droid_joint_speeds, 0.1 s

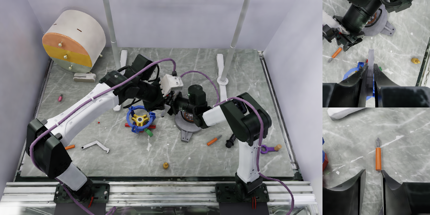R joints 29 116 48 48 -31 -10, 382 -1 46, 46 84 -29, 87 -49 -2, 26. L joints -41 90 85 -45 23 27, 265 8 224, 17 -69 -70, -97 -24 -1, 9. Camera -175 42 954, 51 -4 -86, -1 -100 4

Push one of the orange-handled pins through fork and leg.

[0.01, 0.00, 0.00, 0.01, 0.00, 0.00, 0.71, 0.00, 0.00, 0.00, 0.00, 0.00, 0.00, 1.00]
